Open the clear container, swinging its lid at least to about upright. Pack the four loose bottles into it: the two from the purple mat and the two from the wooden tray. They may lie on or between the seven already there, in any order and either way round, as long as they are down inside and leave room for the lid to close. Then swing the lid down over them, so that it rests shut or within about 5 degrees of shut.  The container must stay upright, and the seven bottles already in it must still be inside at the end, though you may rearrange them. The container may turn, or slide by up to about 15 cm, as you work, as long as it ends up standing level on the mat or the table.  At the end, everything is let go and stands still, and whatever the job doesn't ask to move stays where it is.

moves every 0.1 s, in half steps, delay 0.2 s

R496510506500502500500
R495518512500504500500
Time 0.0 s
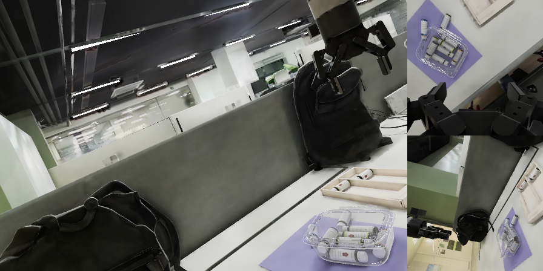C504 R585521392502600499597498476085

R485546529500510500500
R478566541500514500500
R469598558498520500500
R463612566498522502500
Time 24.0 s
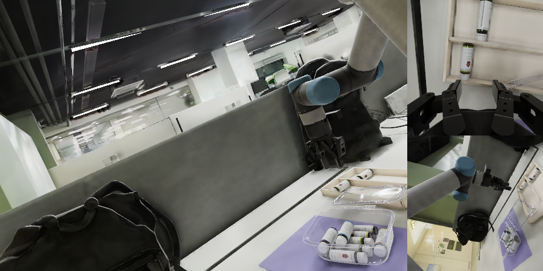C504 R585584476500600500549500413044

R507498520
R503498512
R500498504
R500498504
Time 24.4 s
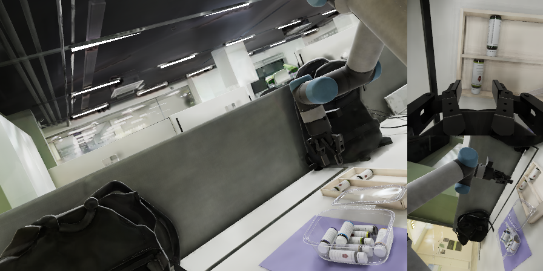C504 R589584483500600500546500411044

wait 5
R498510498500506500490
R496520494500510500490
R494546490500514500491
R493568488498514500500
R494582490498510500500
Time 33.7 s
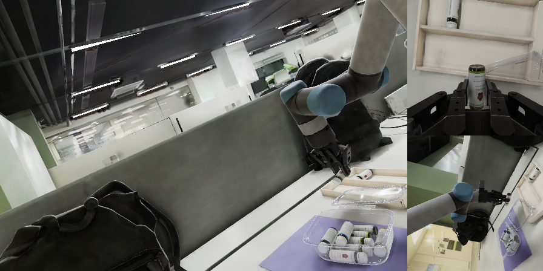C504 R581584452518598508549498413022

R452494364493480512490
R454494364495480512490
R454494366493480512490
R456494368494480510490
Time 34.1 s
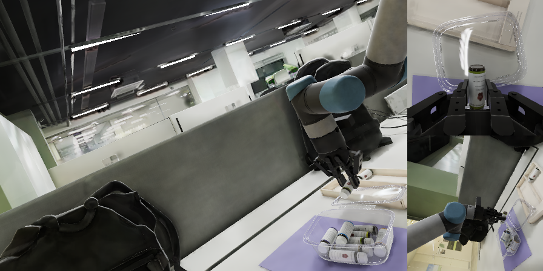C504 R573583427509599505560498420022

R461494388494482510490
R465496403496486508490
R477496437496490506490
R484498457498494504490
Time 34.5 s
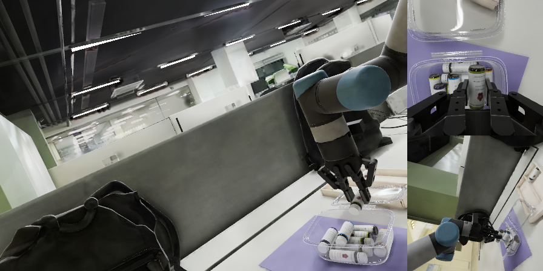C504 R566583404502600501569499427022

R493498482
R496498490
hold
hold
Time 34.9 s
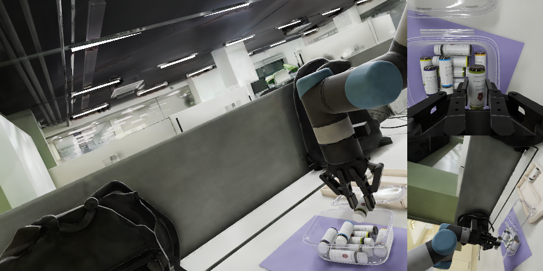C504 R563583397500600500571500430022

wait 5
R500512502
R502522504
R502548506
R504566508
R504566504
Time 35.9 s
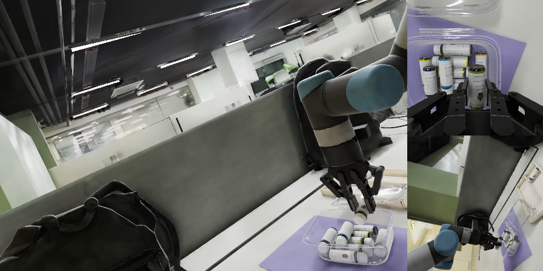C504 R563585397500600500571501430022

R504550502
R502534500
R502530502
R502518502500500500514
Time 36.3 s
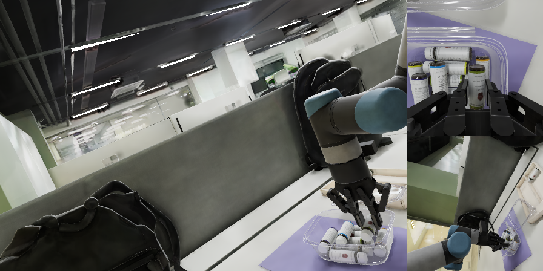C504 R564595398500600500571501430022

R502510502500500500510
R502504500500500498510
hold
hold
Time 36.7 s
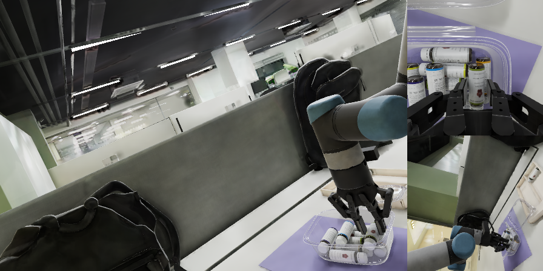C504 R564598398500600501571501430031

hold
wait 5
R500488502
R500478502
R500448504
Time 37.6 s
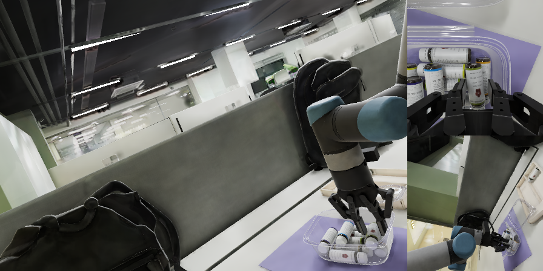C504 R564598398500600500571500430032

R500426504
R520424543500506502512
R542440578500510502512
R561468613500514500511
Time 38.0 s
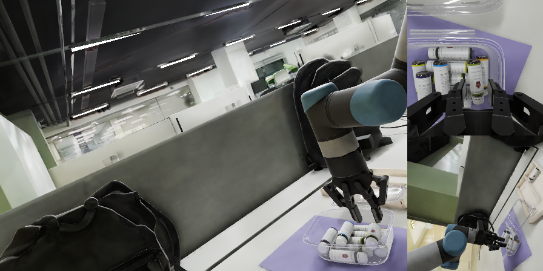C504 R564589399500600500571500430033

R566486619500516500500
R568500625500516500500
R570500625500516500500
R568500625500516500500
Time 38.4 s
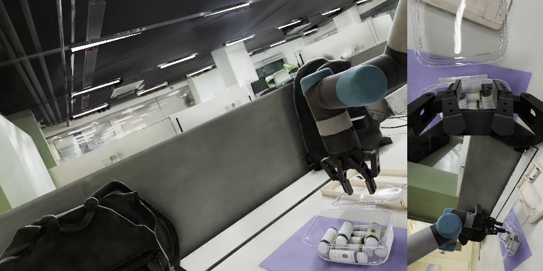C504 R575583418500600500565500424044

R568500625500518500500
R568500623500516500500
R568500623500516500500
R570500623500516500500
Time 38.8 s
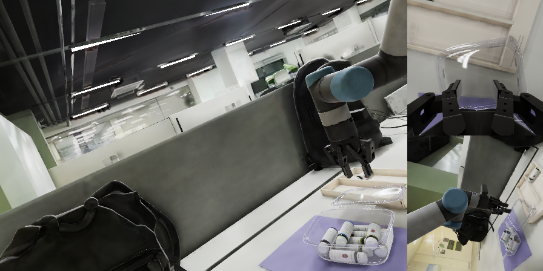C504 R587583442500600500556500417044

R570502625500518500500
R568502623498516500500
R566502619498516500500
R557500601498514500500
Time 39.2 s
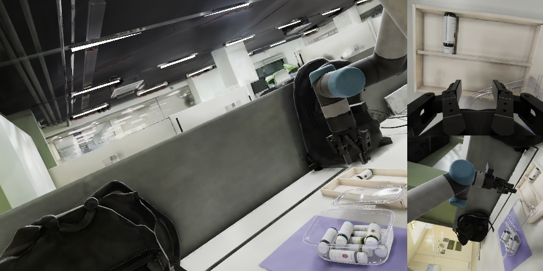C504 R600583465500600501547500412044

R548502586500512500500
R533502557500508500500
R522502537
R509500514
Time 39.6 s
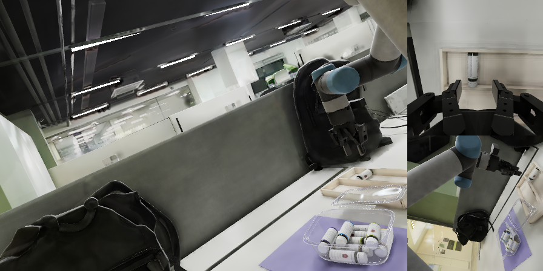C504 R610583483500600500540500408044

R504500506
hold
hold
hold
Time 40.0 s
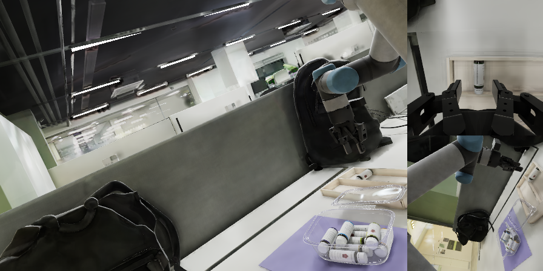C504 R611583487500600500539500408044

hold
R498510496
R496520494
R494548490
R489570488
R491582488
R494580492
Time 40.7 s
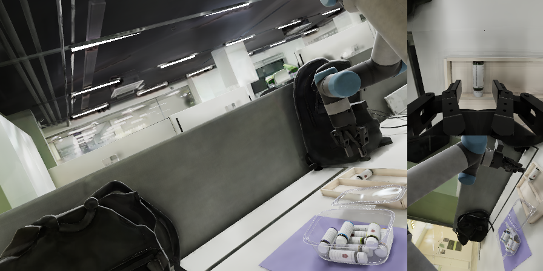C504 R611588486500600500538500408044

R496562496
R496548496
R496532496
R496528494
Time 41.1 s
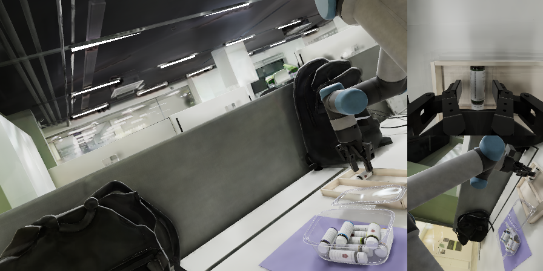C504 R611601485500600500538500408044

R496518496
R496514496
R496504496500498500460
R496498496500498500460
